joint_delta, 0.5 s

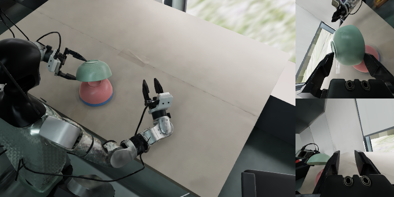R joints -31 -32 -13 35 53 0 74, 354 -188 178, 59 70 39, 80 -55 -23, 35. L joints -32 70 -27 -7 -16 -26 -39, 282 72 151, 33 -87 -36, -66 6 -75, 71. Camera -242 -575 1022, 50 33 -80, 55 -83 0

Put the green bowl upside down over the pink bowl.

R502499500500500500500501 L588538546414761496649460
